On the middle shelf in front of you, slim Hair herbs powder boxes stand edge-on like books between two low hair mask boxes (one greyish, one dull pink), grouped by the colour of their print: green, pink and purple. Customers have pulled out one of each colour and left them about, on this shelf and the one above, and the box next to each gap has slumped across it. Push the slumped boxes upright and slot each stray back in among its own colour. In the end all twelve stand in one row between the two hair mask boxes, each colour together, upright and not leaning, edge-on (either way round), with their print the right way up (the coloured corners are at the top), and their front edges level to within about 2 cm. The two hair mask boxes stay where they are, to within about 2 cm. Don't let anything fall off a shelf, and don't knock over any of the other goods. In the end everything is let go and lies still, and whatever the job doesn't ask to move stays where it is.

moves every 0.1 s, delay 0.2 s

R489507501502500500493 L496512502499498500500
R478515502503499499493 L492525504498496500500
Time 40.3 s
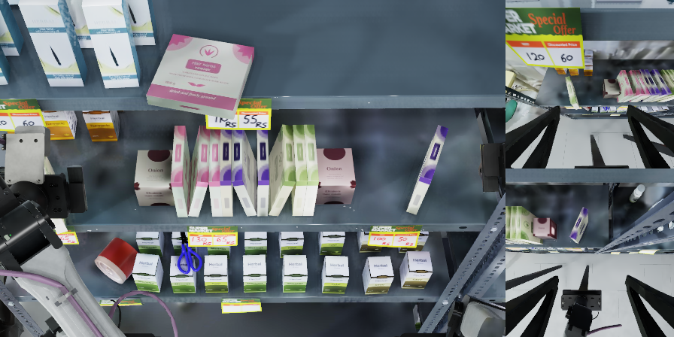C556 R600699387501587549600499501090 L423699388502555583600498500090

R472520505505499499487 L489537506498494500489
R476515507509502499491 L486538507499492501489
R482511511510506500495 L484534509501491502494
R483511513511507501490 L482532510502491502493
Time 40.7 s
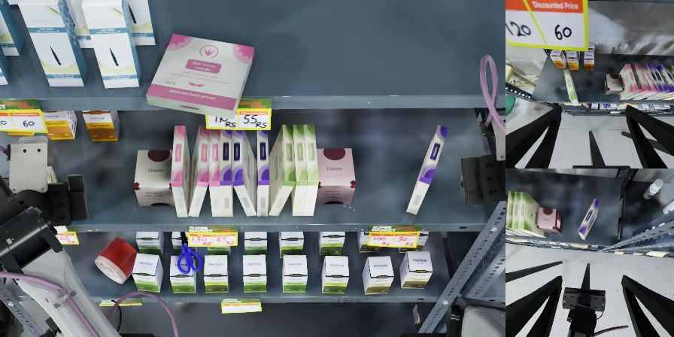C556 R590707385497587549599498510075 L422712389500560580600496503079

R482512516511507501490 L481532511502490502493
R482512516512507502494 L482532511502490503500
R480511518513507502490 L483532510503490503492
R479511519513508503490 L482532510503490503492
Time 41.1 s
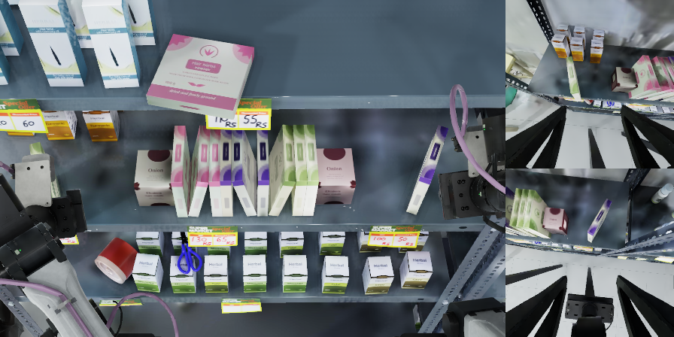C556 R582714385496585553599497512066 L418726391494562578599495511073

R477511520513507503494 L481531509503489503500
R475512522514508503488 L482530509504490504495
R473513523515508503489 L483529509504490504495
R471514523515509504494 L483529509505489504500
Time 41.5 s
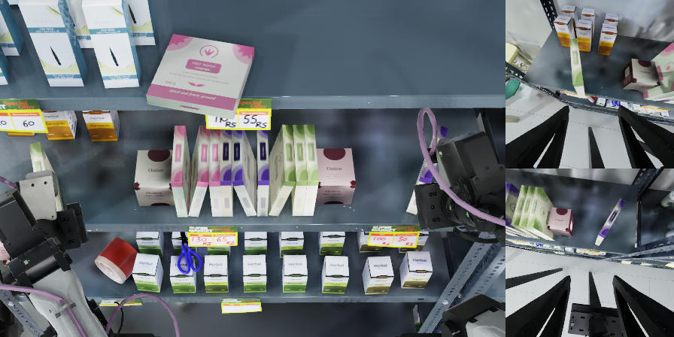C556 R574722387495582558599496513051 L415740392488564576598496519063

R470514524515509504489 L485522508505490504500
R468514524515510503489 L486515507505491504500
R467514524515509503494 L487510507505492504500
R476506521514509504500 L489504507505494503500
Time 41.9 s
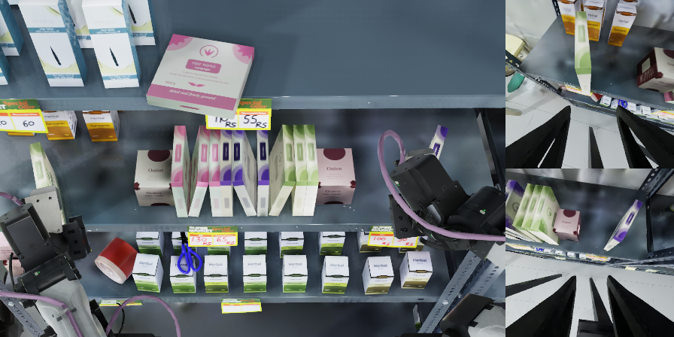C556 R563730390496577563599494513035 L412752392481564574596498527061

R477506520515509505489 L492501505504496502500
R473508519515508505489 L494496505504497501500
R467513518516507504494 L495495504503498501500
R474508516514506505500 L497497503
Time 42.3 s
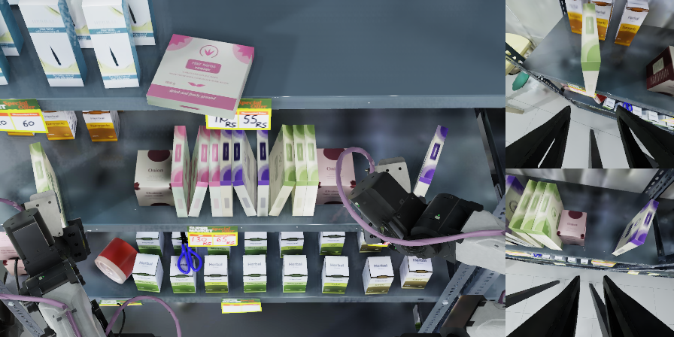C556 R555737393499572569599492510025 L410754393477562575595499530061

R474509516515507506489 L498498502
R472507516517507507489 L498498502
R465512517518506506493 L497498501
R473508513514505505500 L498498502
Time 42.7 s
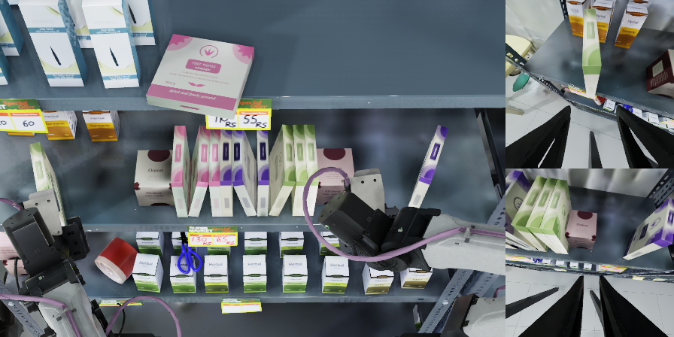C556 R546745395501566575599490507015 L410754393477562575595499531061

R474506515515506507493 L498498502
R471505516517506508493 L498498502
R467512515517505507500 L498498501
R464515515517504507496 L498498502
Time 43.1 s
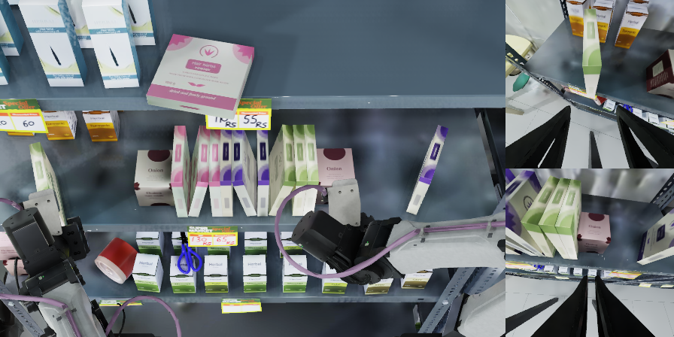C556 R538752397502559581599490505004 L410754393477562575595499531061

R463511517518504509500 L498498502
R463507518518504510500 L498498501
R462506519518504510500 L498498502
R462503519518504511500 L498498502
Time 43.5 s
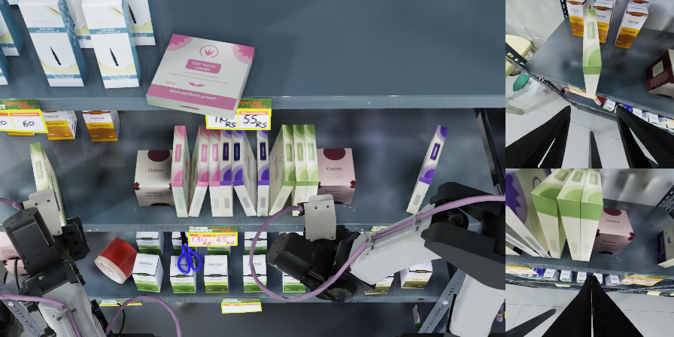C556 R529763399502551586599488505000 L410754393477562575595499531061

R467503517516503509500 L498498502
R476498513513503508500 L498498502
R483497512511502506500 L498498502
R487498512509502505500 L498498501
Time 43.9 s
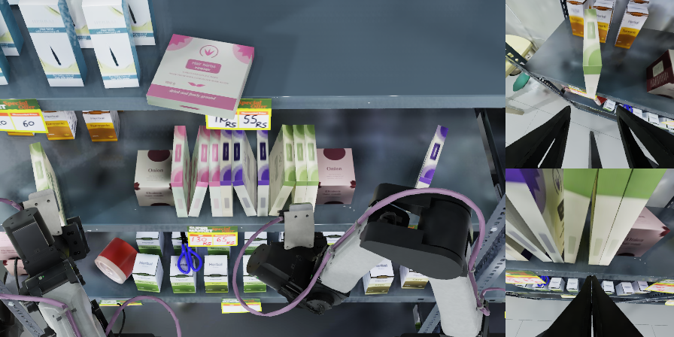C556 R521769402500542591600493503000 L410754393477562575595499531061

R490502512507502504500 L499499501
R492501510506502503500 L499499501
R493499509505502503500 L499499501
R495499510505503502500 L499499501
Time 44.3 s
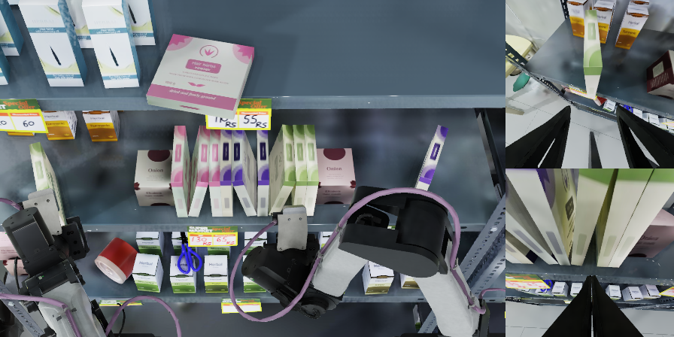C556 R518771403498539592600496504000 L410754393476561575595499531061

R497501510504503502500 L499499501
R499503510504503501500 L499499501
R500503510504502501500 L499499501
R499502509504502501500 L499499501
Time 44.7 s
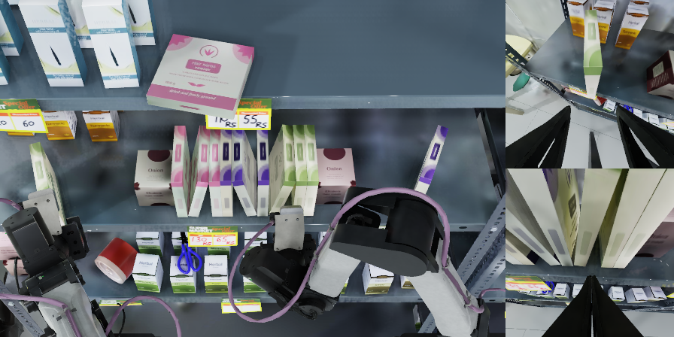C556 R517772405498538593600497503000 L410754393476561575595498531061

R498499507503502501500
R498498506503502501500
R498497505503502501500
R498497505503502501500
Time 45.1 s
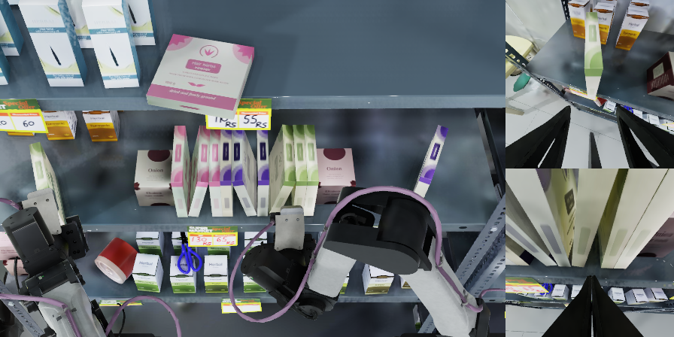C556 R517774406498537593600497503000 L410753394476561576595499532061

R499497505503502501500
R499497505503502501500
R499497505503502501500
R499498505502502501500
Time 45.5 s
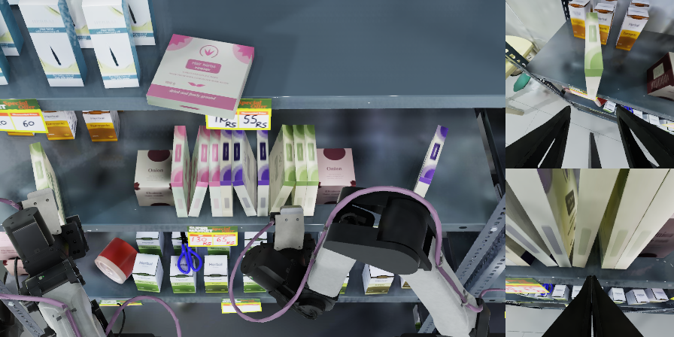C556 R517773406498537593600497503000 L410753394476561576595498532061

R499498505502502501500
R500498505502502500500
R500498505502502500500
R499498504502502500500
R499498504502502500500
R499498504502502500500
R499498504502502500500
R500499504502502500500
R501499504
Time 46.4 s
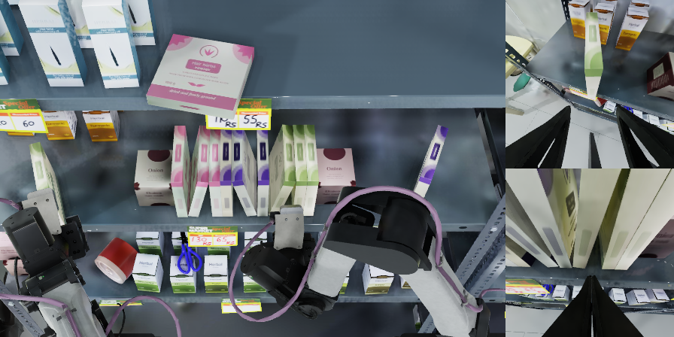C556 R516773406498537593600498503000 L410753394476561576595498532061

R502500503
R502500502
R502500502
R502500502
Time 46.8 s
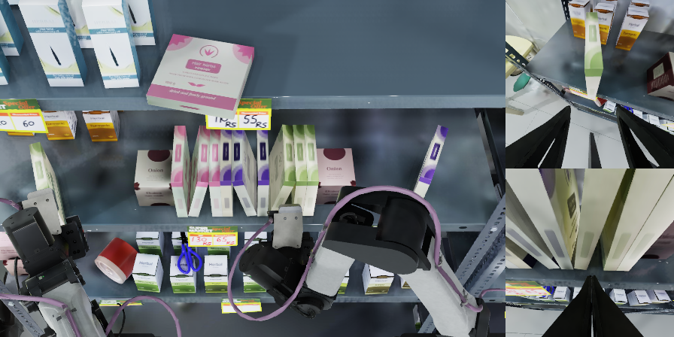C556 R516773407499536593600498502000 L410753394476561576595498532061

R502499502
R502499502
R502499502
R502499502
R502497504502502500500 L494494513503500502500
R502496506502503501500 L488489526505499505500
R501495507502502502500 L485485531507498506500
R503496508502503502500 L486483531507498505500
R506498508501503501500 L486480531507498504500
R508498509501504501500 L488482531506499503494
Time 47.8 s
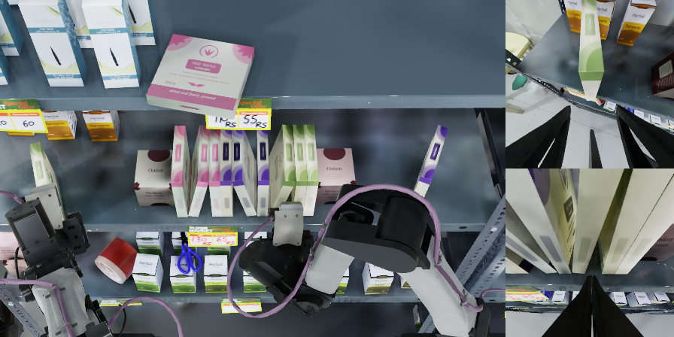C556 R517772408501535594600498500000 L409757398477564574595500531061

R509499510501504501500 L490487529504500501494
R502498510500501500500 L493488520503500501481
R495498510500497499500 L495488513503500501483
R494497508500496500514 L496485509504500502463
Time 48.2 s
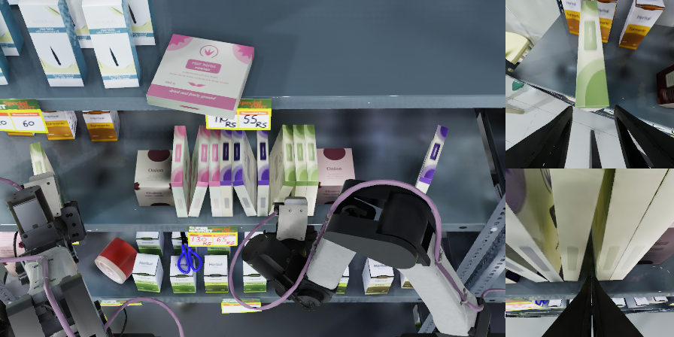C556 R520772411504535594600498496000 L407759404478567571595499530048

R496498506500496500507 L496486508504499502471
R497499503499496501511 L496479506504499502485
R499499501499497501500 L496472505504500502491
R498500499499497501516 L496466504504500501491
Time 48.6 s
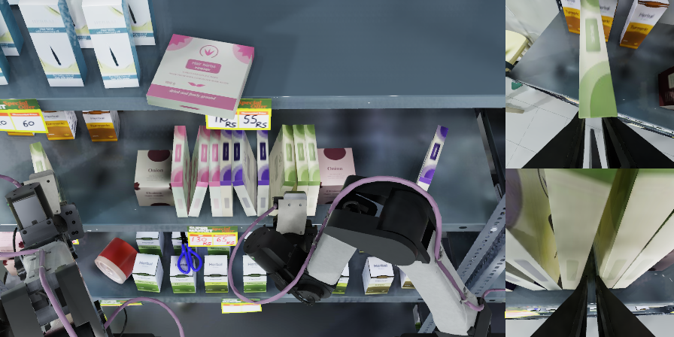C556 R519771414504534594600497497008 L407759404478566571595499530021

R499500498499498501512 L496465504504500501491
R500500498499498501507 L497470503503500501490
R501501498 L497480501
R501500497 L497486502
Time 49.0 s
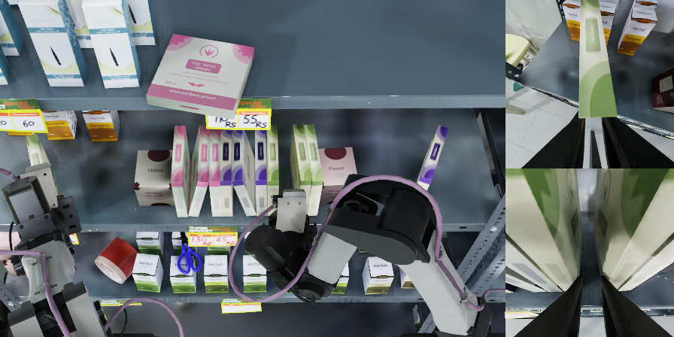C556 R519771414502534594600497498024 L407752404477565573595500530021

R501500494499499501495 L497487503
R502499491499499501495 L497485506504500501490
R502498489 L496483507505500502490
R503497488 L496482507505500502490
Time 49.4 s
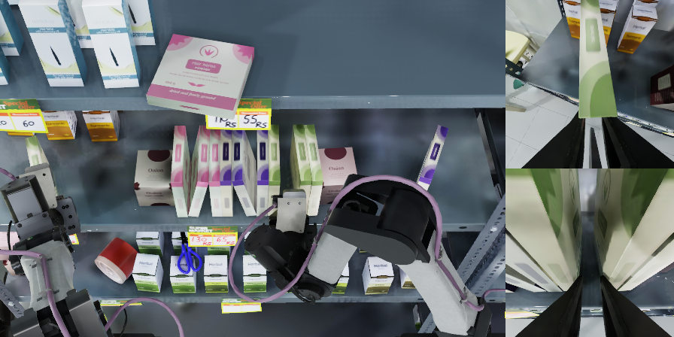C556 R519771414503534594600497498020 L407752403478567571595499531021

R502495487 L496482508505501502490
R501493488 L496482508505500502490
R501492492 L496482508505500502490
R502492495 L496482508505500502490
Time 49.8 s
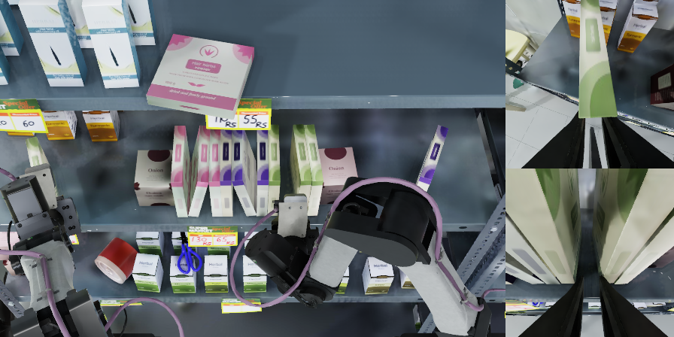C556 R519772411502535594600495499020 L407752403478567570595499531021

R502493496 L495482508505501502490
R502493496 L495481508506500502490
R501493496 L496481508506500502490
R501493496 L496481508506501502490
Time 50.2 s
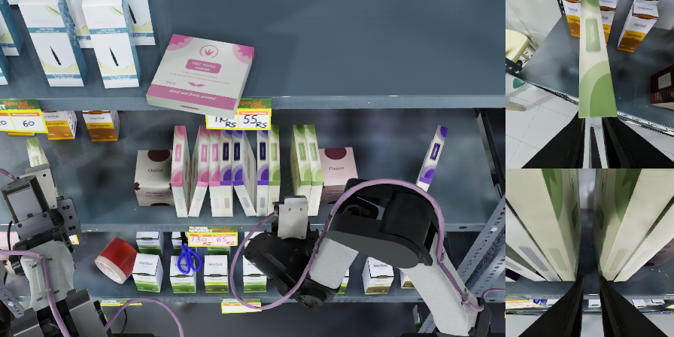C556 R520772411502535594600496499020 L407753403478568570595499531021

R501493496 L496481508506501502490
R501493497 L496482508505501502490
R501493497 L496482509505501502490
R500494497 L496482509505501502490
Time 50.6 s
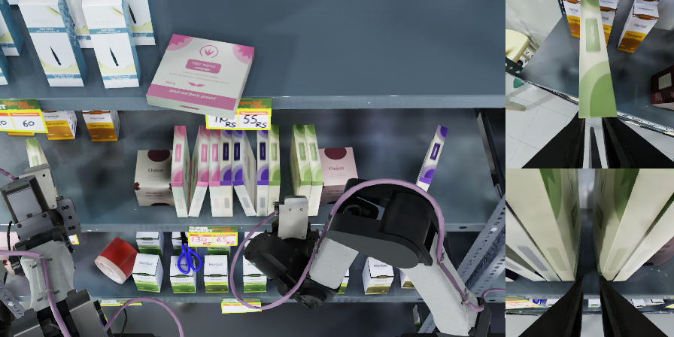C556 R520772410503535593600496499020 L407752403478567570595499531021

R500496497 L496481509506501502490
R500496497 L496481509506501502490
R500496497 L496481509506501502490
R501496498 L496481509506501502490
R500496498 L496481509506501502490
R500496498 L496481509506501502490
R500496498 L497483508505501502490
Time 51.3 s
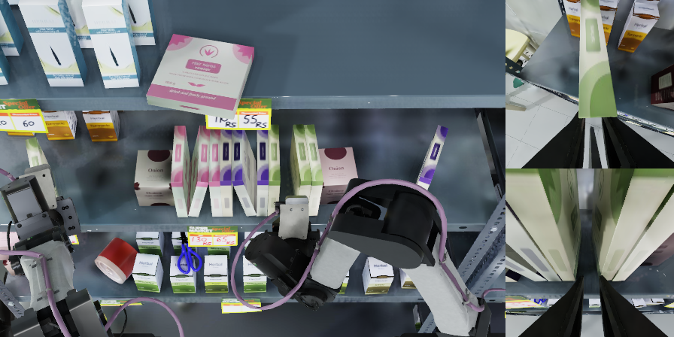C556 R520771410502535594600496499020 L407752403478567570595499531021

R500496498 L498487506504501502490
R500496498 L499493503
R500496498 L500497502
R500498498 L500497502
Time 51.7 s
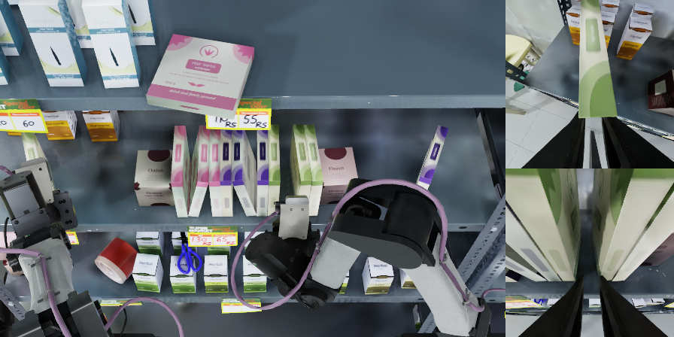C556 R520771410502535594600497499020 L406749404477564573595499531021

L500498501
L500497501
L500497501
L500498501
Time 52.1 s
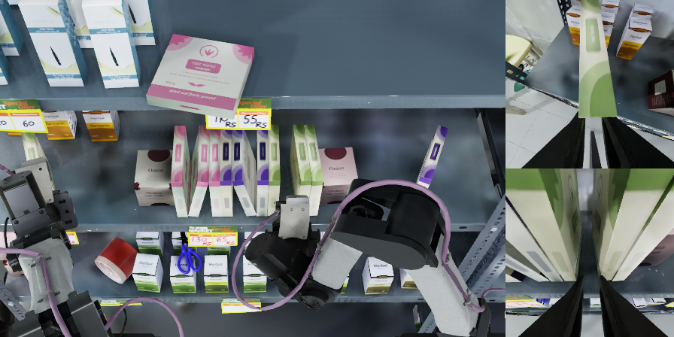C556 R520770410502535594600498499020 L406748405477564573595499531021

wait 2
R502497489 L510496492498496502490
R503494478 L520494482495492503490
R516491475499501500507 L526493473493489503490
R529489479498504501507 L521498466490485502490
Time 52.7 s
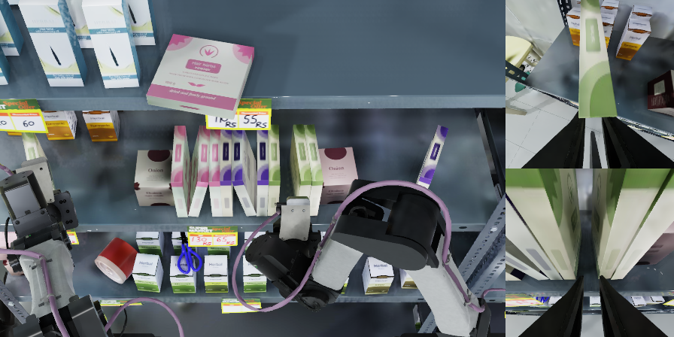C556 R520769407501535594600498500020 L410746404476563574596501530021

R537492486497506500505 L510505464488482501490
R542492493497508500510 L506509463487483501490
R544493497496509499510 L504508463488484501490
R549493499495510499505 L505504463490485501490
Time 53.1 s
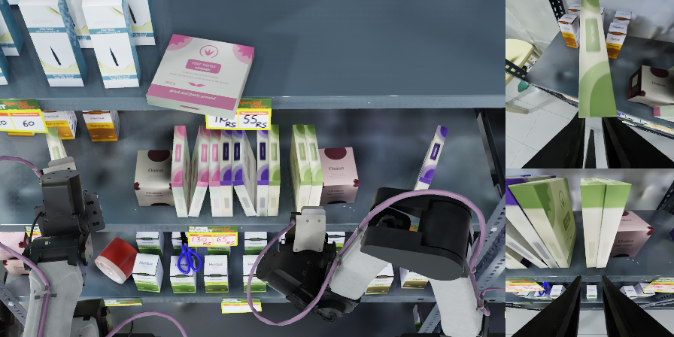C556 R528765400502537593600500498031 L421743398474566571595503532021

R535497500496507499500 L499503472493487502490
R534498501495507499509 L498502474493488502490
R536499503494507498509 L498502474493488503490
R544496505494508499506 L506498473493491503490
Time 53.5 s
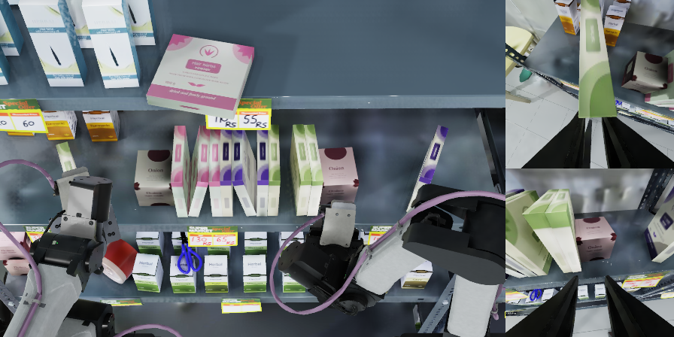C556 R540761401510538592599501489039 L426743391472571565593503537021

R531499503495506499500 L500499479494491503490
R530500501494505499510 L497500478494490504490
R532501500493505498510 L497499477494490505490
R541498501492507499506 L505497476494493505490
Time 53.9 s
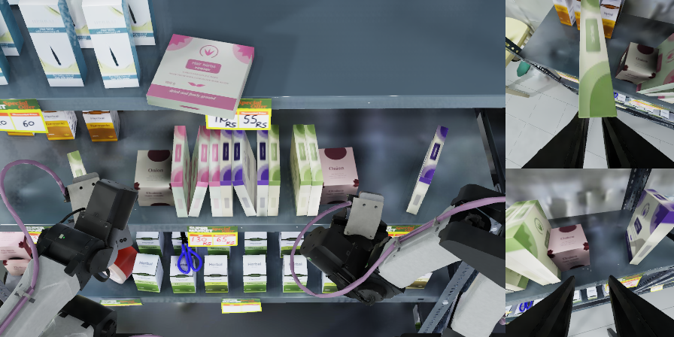C556 R551758403518540590598502479049 L432742387474575561592501538021

R530500501493505498500 L497497482495492506490
R529501499493504497506 L495496482496491507490
R532502498492504496506 L498495481496492508490
R540500498492506497500 L506492480496495508490
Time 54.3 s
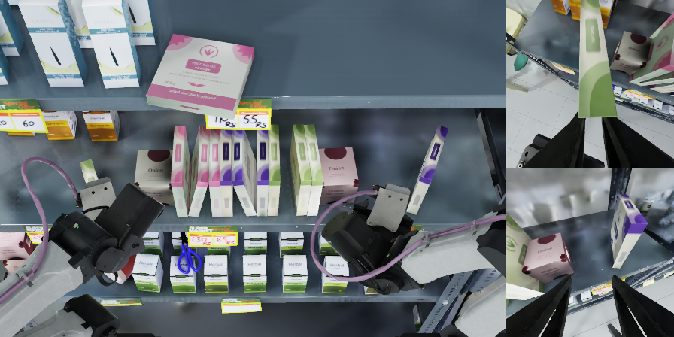C556 R562754404526543587595504470056 L438741383477579557593500538021

R537498499492505498500 L511491480497495508490
R530501498492503497500 L512491480498494508490
R522504497492501497500 L509491482499494509490
R511507497492499496500 L511493484501494508490
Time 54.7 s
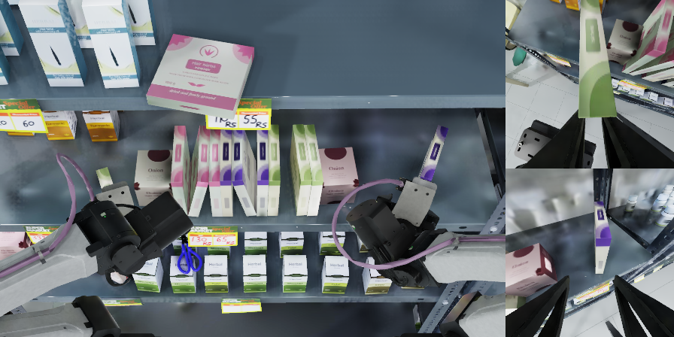C556 R575751404534545583591505460059 L450738377481583553594501533021

R503508498493497497500 L512495484501495509490
R499508499494497498500 L517496484500497509490
R499507500495497498500 L509496488501497508490
R499506500496498499500 L510498491501498508490
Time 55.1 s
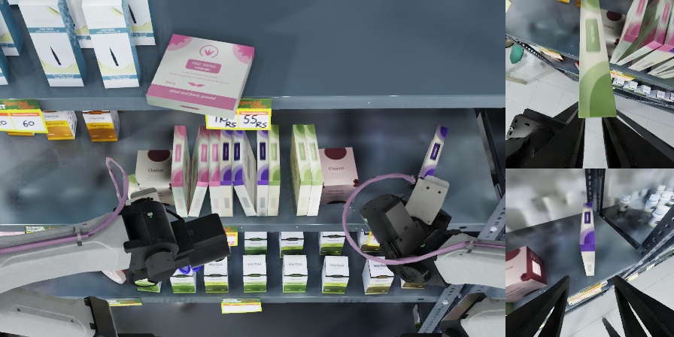C556 R578751404536547581591502459059 L462737373481584551595502533021

R499505500496498499500 L512499491502500507490
R499505500496498499500 L521501491502503508490
R499505501497498499500 L514502493502503508490
R499504501497498499500 L516503497503504507490
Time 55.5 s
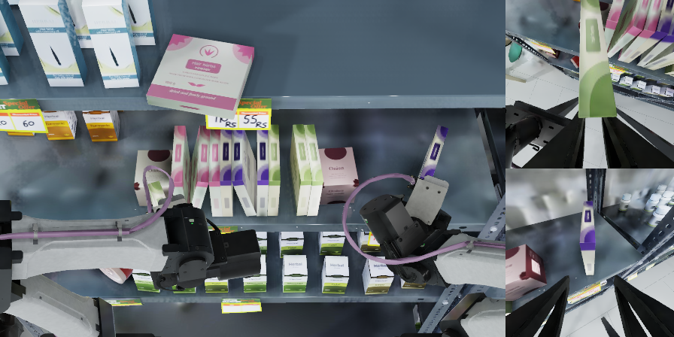C556 R579752404536547581591501459059 L473738370482584550595502531021

R499504501497498499500 L519504499504505507490
R499504501497498499500 L526505499504507508490
R499504501497498499500 L519504500504506508490
R499504501497498500500 L519504502506507508490
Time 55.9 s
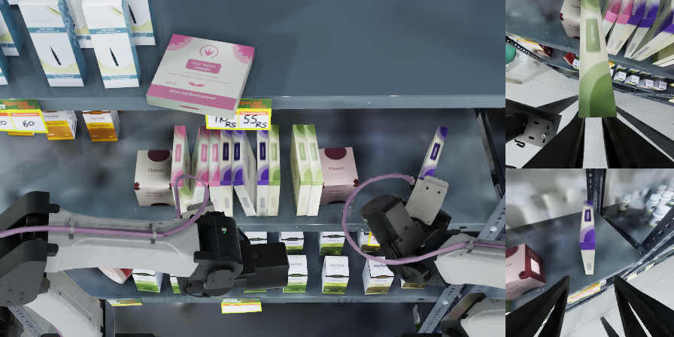C556 R579752404536547581591501459059 L484740368486585551597500526021

R499504501497498500500 L520504504507509508490
R498504501497498500500 L526506505508511509490
R498505501497498499500 L519505507508509509490
R498505501497498499500 L520504509510510509490
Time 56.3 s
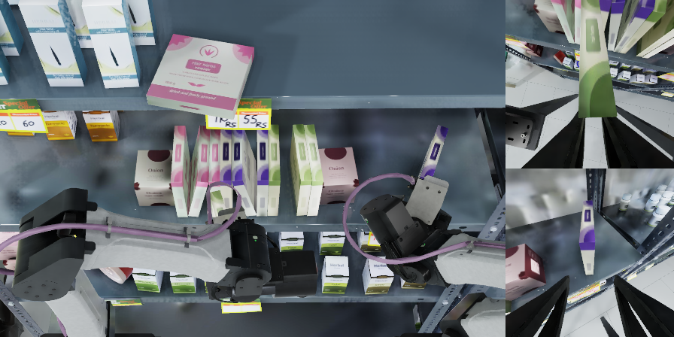C556 R579752404536547581591501459059 L496743367491585552598498520021

R498505501497498499500 L522504511512511509490
R498505501497498499500 L527506512513512509490
R498505501497498499500 L520505511512510509490
R498503501 L516504512512509509490
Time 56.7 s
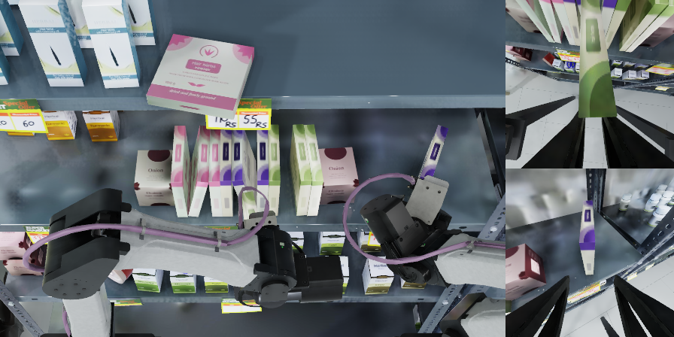C556 R579752404536548580591501459059 L508745368497583555599497511021

R499502501 L511502512513509509490
L510503512513508509490
L506503511512507510490
L503502510512506510490
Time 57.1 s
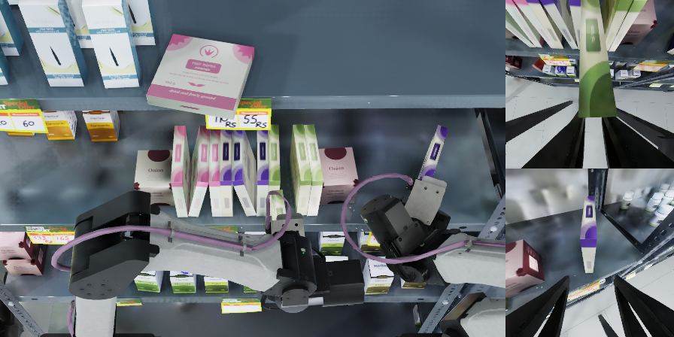C556 R578753403535549580592499460059 L516747370502581559600496503021

L498501509511505509490
L494501510510503509490
L492502511509502510490
L492504513509501510490
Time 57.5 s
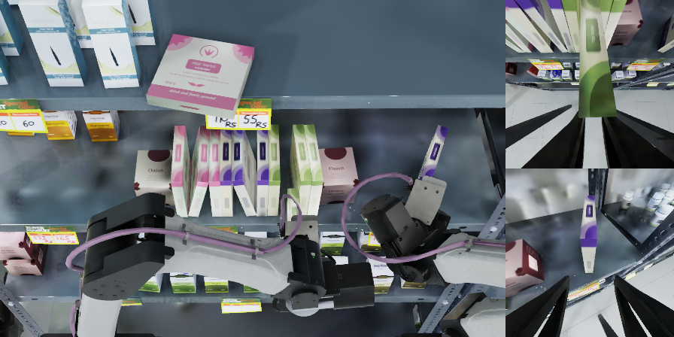C556 R578753403535549580592498461059 L521748371505579561600495499021

L492505513509501510490
L491505514508501510490
L489503514508500510490
L487501513508500509490
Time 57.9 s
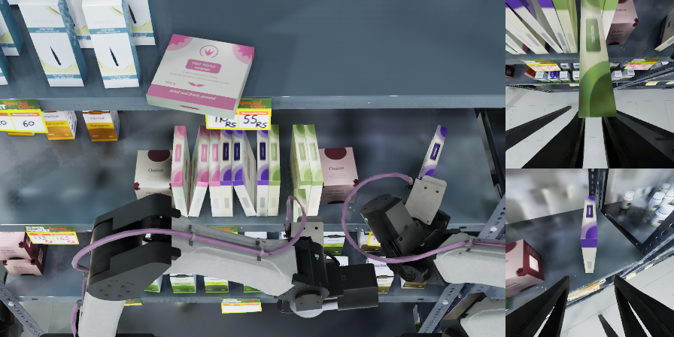C556 R578753404535549580592499461059 L523750371505579561600496497021

L486500510508500509490
L485500509508500510490
L484501509508499510490
L484501509508499510490
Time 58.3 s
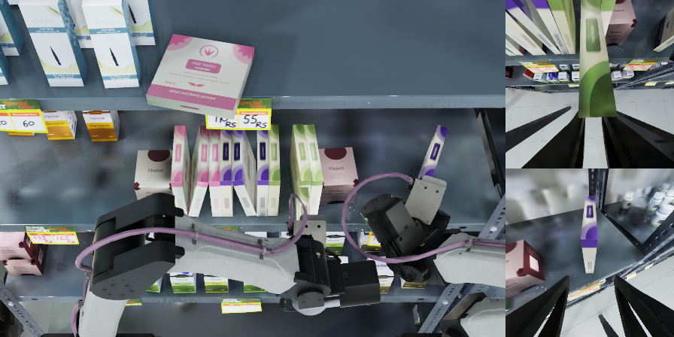C556 R578753404535549580592499461059 L524750372506579561600495496021

L484501509508499510490
L484500509508499510490
L484500509508499510490
L485500508507500509490
L486499507506500508490
L486499507506500508490
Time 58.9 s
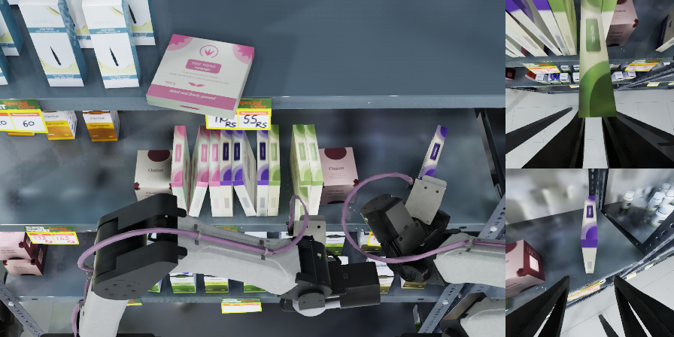C556 R578753404535549580592499461059 L523751373504578563600497496021

L486499507506500508490
L486499507506499508490
L486499507506499508490
L486499507506499507490
L487499507506499507490
L487499507506499507490
L487499507506499507490
L487499507506499507490
L487499507506499507490
L488499506505500507490
L490500504504500506490
L493501502502500504490
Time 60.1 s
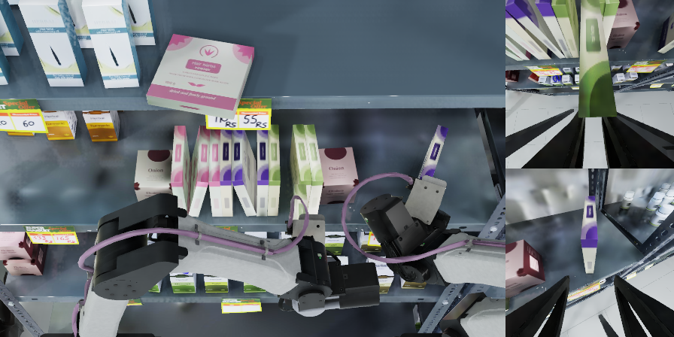C556 R578753404535549580592499461059 L521750374502576565600501496021

L495501501501500503490
L496502501
L496502501
L496502501
